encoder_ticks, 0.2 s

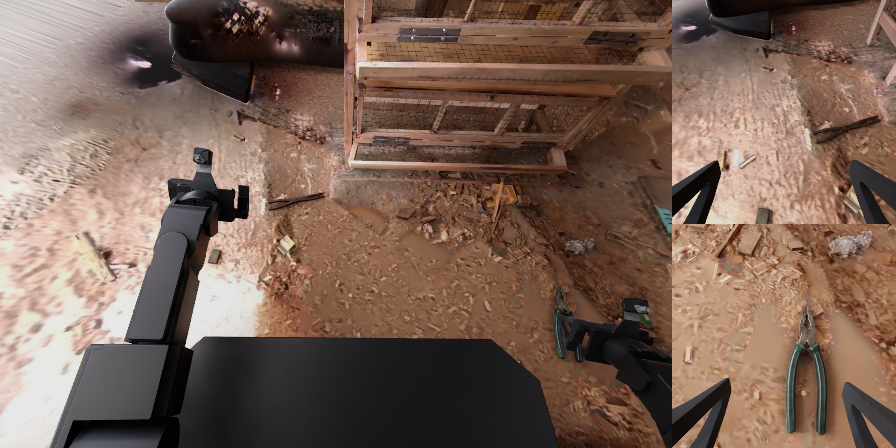R joints 20 27 -20 -67 -25 19 17, 353 -514 111, 66 -12 -75, -17 -99 0, 87. L joints 5 -9 0 86 1 -1 -35, 601 273 250, 83 8 -56, -1 -99 -15, 99. Torso joints 320. Base. Camera 219 24 769, 50 0 -87, 1 -100 1
2277,2358,1815,1286,1762,2268,2244,87,2105,1941,2046,3026,2059,2036,1649,99,320,0,0,2048

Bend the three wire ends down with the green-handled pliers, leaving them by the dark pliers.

2277,2362,1815,1327,1762,2279,2220,87,2105,1941,2046,3026,2059,2036,1649,99,320,0,0,2048
